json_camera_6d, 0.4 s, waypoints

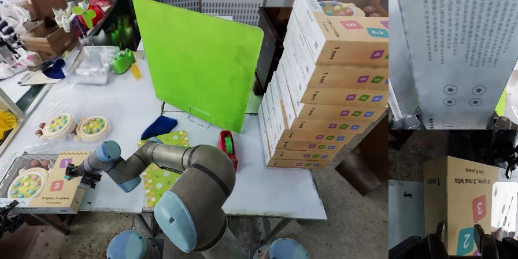R -498 211 939, -69 44 57, -73 -46 -51, 46. L -719 319 928, 53 -67 52, -3 -63 -78, 77. Camera 997, -2 -63 -78
{"right": {"position": [-0.498, 0.211, 0.939], "rotation": [-0.034, 0.770, -0.637, -0.725, -0.458, -0.514], "gripper": 0.046}, "left": {"position": [-0.719, 0.319, 0.928], "rotation": [-0.849, -0.397, 0.349, -0.026, -0.629, -0.777], "gripper": 0.077}}

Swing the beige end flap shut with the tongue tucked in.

{"right": {"position": [-0.480, 0.197, 0.919], "rotation": [-0.033, 0.771, -0.636, -0.722, -0.458, -0.518], "gripper": 0.045}, "left": {"position": [-0.719, 0.319, 0.928], "rotation": [-0.848, -0.397, 0.350, -0.026, -0.629, -0.777], "gripper": 0.037}}
